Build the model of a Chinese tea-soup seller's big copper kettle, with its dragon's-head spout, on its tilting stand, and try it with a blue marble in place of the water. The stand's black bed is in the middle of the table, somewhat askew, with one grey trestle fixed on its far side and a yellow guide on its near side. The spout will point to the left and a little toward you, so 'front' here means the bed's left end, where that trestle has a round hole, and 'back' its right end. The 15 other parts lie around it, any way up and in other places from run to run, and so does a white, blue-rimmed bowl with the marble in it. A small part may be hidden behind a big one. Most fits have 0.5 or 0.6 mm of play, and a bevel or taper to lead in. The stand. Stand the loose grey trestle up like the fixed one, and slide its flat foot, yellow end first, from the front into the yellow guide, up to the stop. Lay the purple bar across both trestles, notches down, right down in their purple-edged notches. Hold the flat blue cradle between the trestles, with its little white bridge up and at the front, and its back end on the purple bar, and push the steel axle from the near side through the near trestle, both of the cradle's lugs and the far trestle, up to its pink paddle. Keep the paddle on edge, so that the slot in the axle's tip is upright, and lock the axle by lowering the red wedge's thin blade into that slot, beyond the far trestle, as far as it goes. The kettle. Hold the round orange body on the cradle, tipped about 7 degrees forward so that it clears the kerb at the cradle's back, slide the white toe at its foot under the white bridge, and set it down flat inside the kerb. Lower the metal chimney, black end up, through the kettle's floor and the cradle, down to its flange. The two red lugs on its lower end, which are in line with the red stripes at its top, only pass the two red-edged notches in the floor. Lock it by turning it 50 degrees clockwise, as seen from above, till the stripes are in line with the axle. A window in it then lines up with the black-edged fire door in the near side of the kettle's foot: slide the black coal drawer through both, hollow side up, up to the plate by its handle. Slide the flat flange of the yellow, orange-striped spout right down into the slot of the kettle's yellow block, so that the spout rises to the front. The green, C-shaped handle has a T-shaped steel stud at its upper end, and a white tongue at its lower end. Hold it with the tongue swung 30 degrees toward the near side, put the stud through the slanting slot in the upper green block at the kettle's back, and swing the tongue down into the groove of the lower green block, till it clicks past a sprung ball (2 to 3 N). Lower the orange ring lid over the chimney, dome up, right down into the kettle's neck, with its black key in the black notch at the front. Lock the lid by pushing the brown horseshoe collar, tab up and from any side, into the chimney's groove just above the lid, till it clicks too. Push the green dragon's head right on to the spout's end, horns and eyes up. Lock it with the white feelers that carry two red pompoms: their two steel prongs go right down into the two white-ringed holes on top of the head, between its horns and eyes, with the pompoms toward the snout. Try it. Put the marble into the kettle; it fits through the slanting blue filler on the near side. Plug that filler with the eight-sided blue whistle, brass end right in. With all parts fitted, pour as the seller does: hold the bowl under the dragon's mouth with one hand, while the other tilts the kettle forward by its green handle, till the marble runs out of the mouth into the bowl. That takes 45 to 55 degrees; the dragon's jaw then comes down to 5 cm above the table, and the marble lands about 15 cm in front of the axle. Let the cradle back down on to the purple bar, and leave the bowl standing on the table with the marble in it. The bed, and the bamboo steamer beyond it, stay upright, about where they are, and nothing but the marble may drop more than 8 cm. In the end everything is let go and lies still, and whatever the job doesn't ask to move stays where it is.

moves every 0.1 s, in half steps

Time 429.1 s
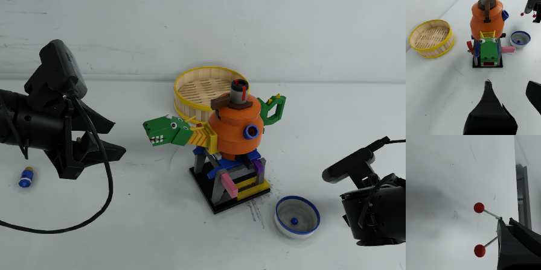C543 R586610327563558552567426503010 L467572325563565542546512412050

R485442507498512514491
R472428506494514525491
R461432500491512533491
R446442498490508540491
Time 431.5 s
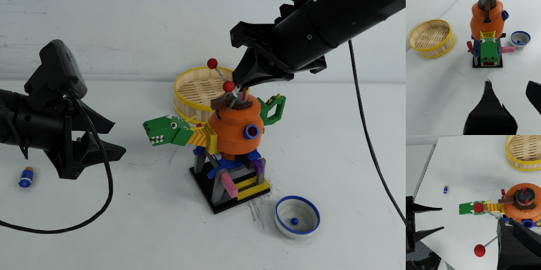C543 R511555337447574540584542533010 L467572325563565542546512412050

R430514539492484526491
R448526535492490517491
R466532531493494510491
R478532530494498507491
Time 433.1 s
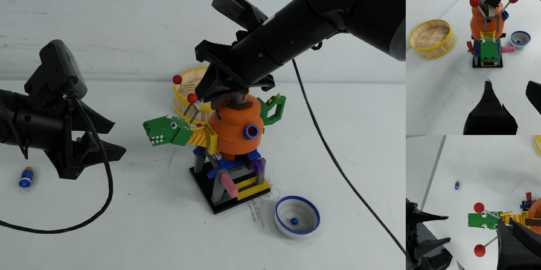C543 R497566344435572525575556535010 L467572325563565542546512412050

R500502513
R499502512
R500500509
R500498509
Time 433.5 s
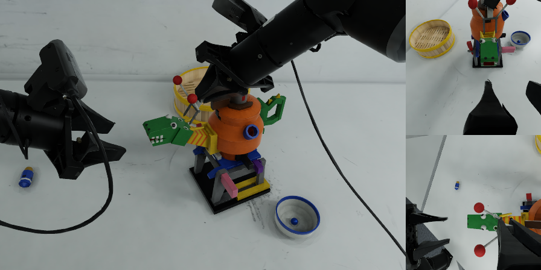C543 R497567345434571525575556535010 L467572325563565542546512412050

R501498506
R500498504
hold
hold
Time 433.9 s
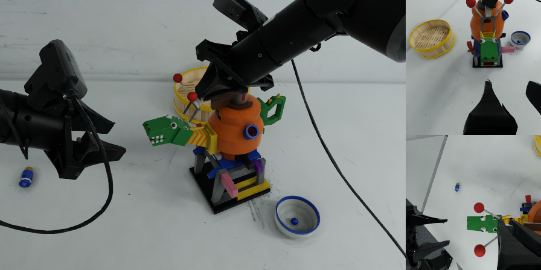C543 R497566345434571525575557535010 L467572325563565542546512412050

hold
R497504499
R494510496
R491514495499500498491
R490514493
R495510494
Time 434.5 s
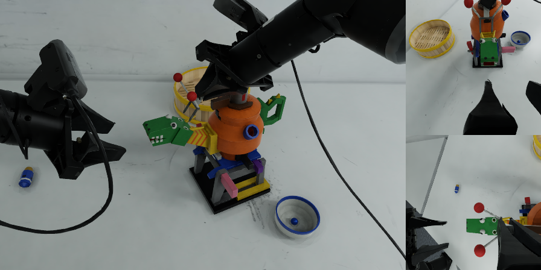C543 R497567346434570527575557535010 L467572325563565542546512412050

R494510492
R495510494
R497510493
R497510493
R497508493
R498506496
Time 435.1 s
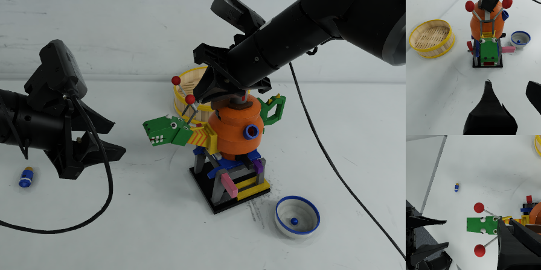C543 R497568346434571526575556535010 L467572325563565542546512412050

hold
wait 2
R499502498
R498502496
hold
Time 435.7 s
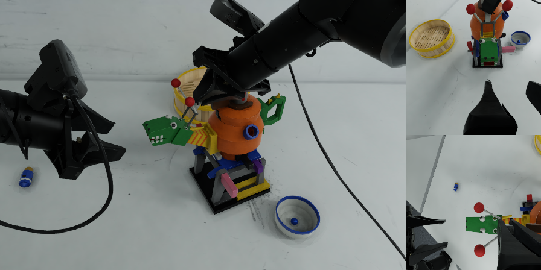C543 R496568345435571526575556534010 L467572325563565542546512412050

hold
R500496500
R500496500
R500496500
R500496500
R500496500
R500496500
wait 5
R500496500
R500494500
R500494500
R502496499
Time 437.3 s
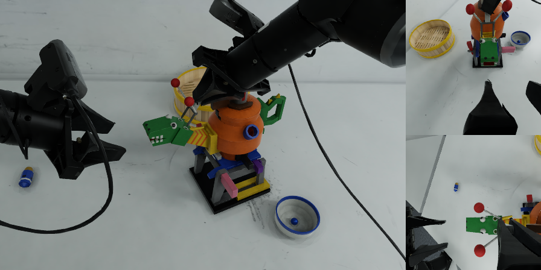C543 R496568345435571526575556534010 L467572325563565542546512412050

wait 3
R498502496
R496502495500498500491
R496506495
R493508494
R493510494
R494510496
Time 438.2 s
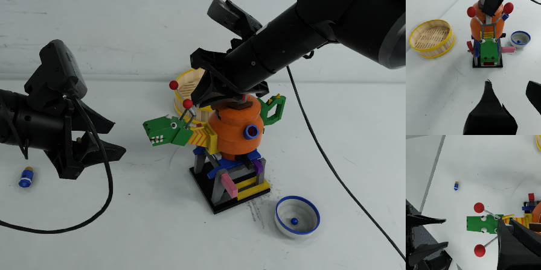C543 R496569345435572525575556535010 L467572325563565542546512412050

R493510499
R493510499
R495508498
R496506500
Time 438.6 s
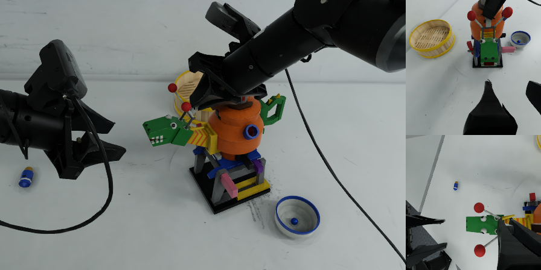C543 R495570344435572525575556535010 L467572325563565542546512412050

R497504499
R497502499
R497502499
hold
hold
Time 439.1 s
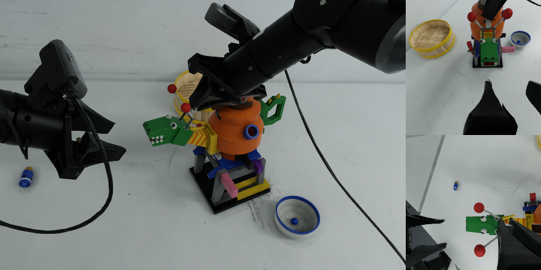C543 R495570344435572525575556535010 L467572325563565542546512412050

hold
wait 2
R496506500500500500507
R492510497
R493508499
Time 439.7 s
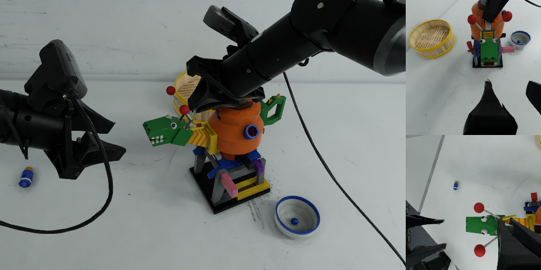C543 R494571344435572525575556535010 L467572325563565542546512412050

R492510497
R492512497
R492512497
R495508498
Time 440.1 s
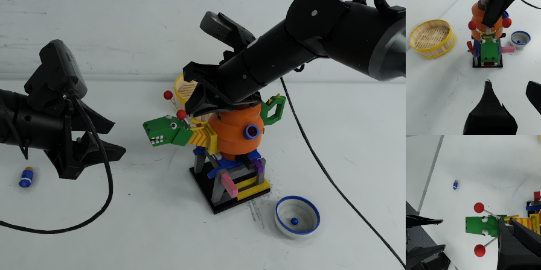C543 R493573344435572525575556535010 L467572325563565542546512412050

R495508498
R495508498
R495508498
R497504499
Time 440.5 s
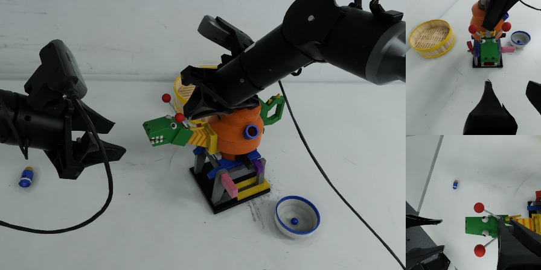C543 R493574343435572526575556535010 L467572325563565542546512412050

hold
hold
hold
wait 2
R497502499500500500514 L496502502494490492500
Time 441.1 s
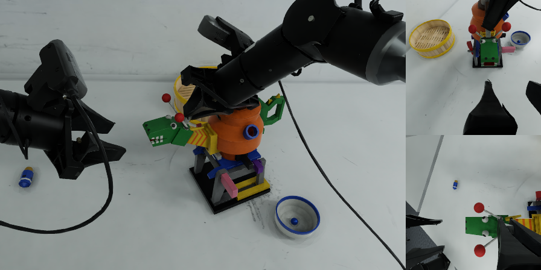C543 R492574343435571526575556535012 L467572325563565542546512412050

R497502499500500500510 L495506502486482484500
L493508503481474478500
L492506506478472475500
R513490499 L492504506477470473500
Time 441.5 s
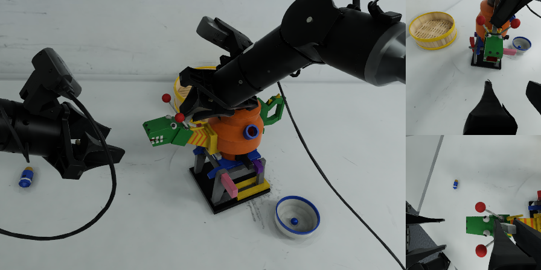C543 R492574343435571525575556535020 L466574325564563544557499418050

R523482496 L492504506477470473500
R529472491 L492506506479470472500
R534470489 L490504507479470472500
R536470488 L490504507479470472500
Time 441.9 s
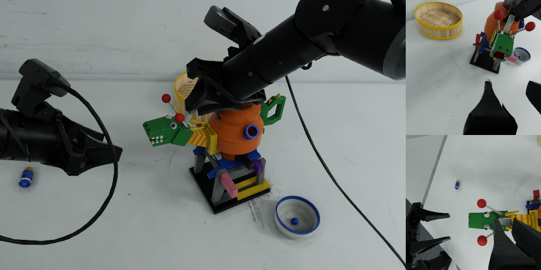C543 R495570342434571526575556536020 L464576325565560546568481429050

R538472487 L490502507479470472500
R557484481497498488500 L494500505486480480500
R575492477498498481500 L498498505492490488500
R586502476500498476500 L500496504498496495500
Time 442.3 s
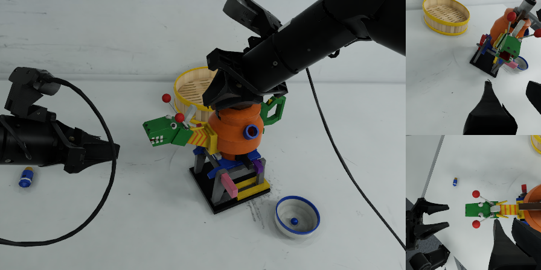C543 R503566339437573526577553536020 L463577326566557549572470438050

R590520476501496469500 L501496502
R589536477501496464500
R577540480502496466500 L501496502
R575546481501496464500
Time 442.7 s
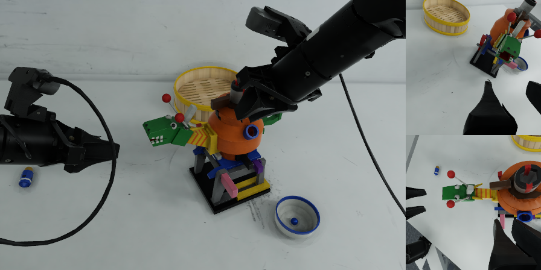C543 R515570335449582526583539539020 L463576326566557549573469439050

R577552480501496464500
R569550482498496468500
R568554484498494468500
R568560484498494466500
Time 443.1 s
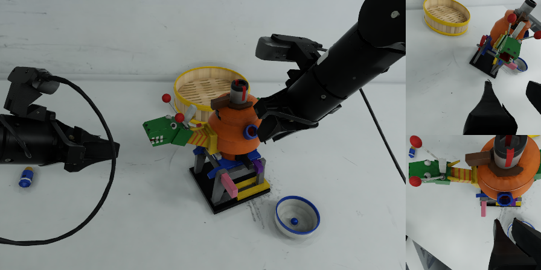C543 R523577332461589525587526542020 L463576326566557549573468439050

R564556486497494469500
R560560488494492468500
R559564489492492468500
R552564489493492470500
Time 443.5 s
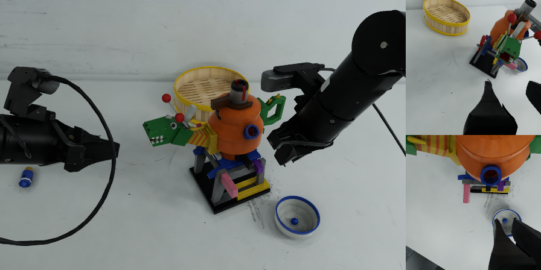C543 R531586329475595521588513546020 L463576326566557549573468439050

R550572490489492470500
R547580492485492472500
R542580492484492474500
R532560492487494482500
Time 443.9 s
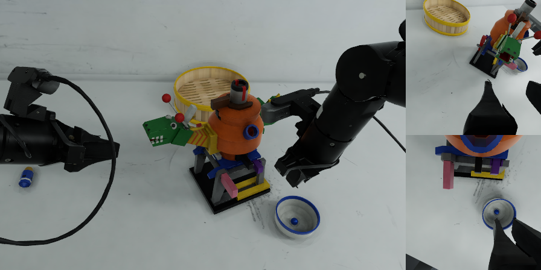C543 R539598326489599512586504550020 L463576326566557549573468439050

R526552495489496485500
R523548496490498487500
R522548494487498486500
R520544495488498488500
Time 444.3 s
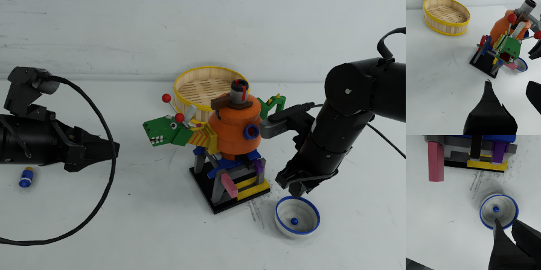C543 R541604325493600507586502552020 L463576326566557549573468439050

R518538496489498490500
R517532494491498491500
R517530494491500491500
R517528494491500491500
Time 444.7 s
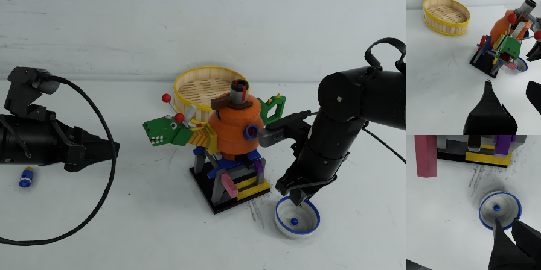C543 R542608324496600504585501553020 L463576326566557549573468439050

R516528497491500491500
R515528495492500493500
R514522496492500493500
R513516499495500494500
